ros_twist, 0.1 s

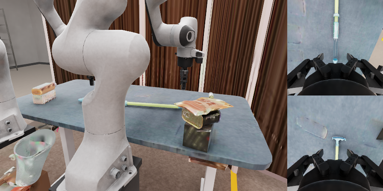R 544 -353 131, 1 2 -100, -97 -26 -1, 85. L 422 120 130, -1 -2 -100, -97 -25 1, 85. Camera -355 -527 393, 86 38 -33, 41 -91 0

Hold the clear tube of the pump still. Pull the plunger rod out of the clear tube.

right_twist: {linear: {x: 0.001, y: 0.008, z: 0.000}, angular: {x: 0.00, y: 0.00, z: 0.00}}
right_gripper: {position: 0.085}
left_twist: {linear: {x: 0.001, y: 0.003, z: -0.001}, angular: {x: 0.00, y: 0.00, z: 0.00}}
left_gripper: {position: 0.085}
